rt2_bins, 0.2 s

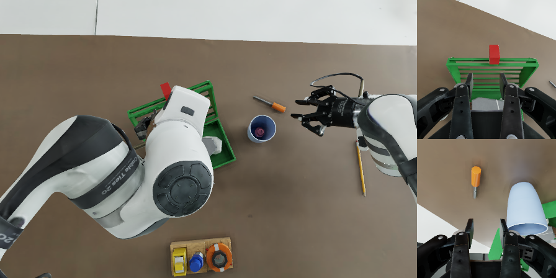R 658 -269 132, 25 62 -74, -95 31 -6, 39. L 608 87 270, 49 19 -85, 39 -92 2, 41. Camera 449 0 875, 16 -2 -99, 2 -100 2

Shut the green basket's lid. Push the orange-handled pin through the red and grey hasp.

0 132 118 116 140 127 122 144 149 132 129 128 131 128 132
